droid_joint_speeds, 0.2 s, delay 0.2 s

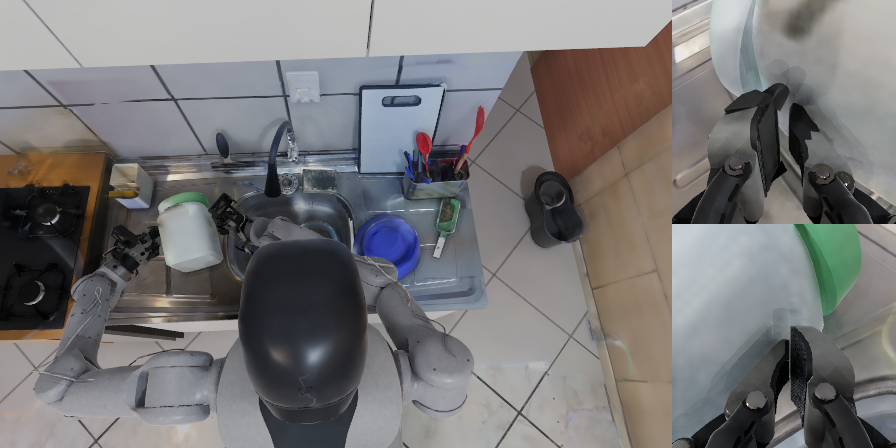R joints -32 -104 9 -42 -28 -5 6, 464 312 77, 39 86 -33, 84 -47 -25, 0. L joints 86 -23 -63 -64 53 -37 43, 424 469 83, 80 -56 -23, -59 -81 -7, 0. Camera 43 -48 1237, 31 -1 -95, -4 -100 0

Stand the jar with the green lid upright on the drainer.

[0.00, -0.02, -0.01, -0.01, 0.00, -0.01, 0.00, 1.00, -0.02, -0.01, 0.00, 0.00, 0.01, -0.07, 0.01, 1.00]
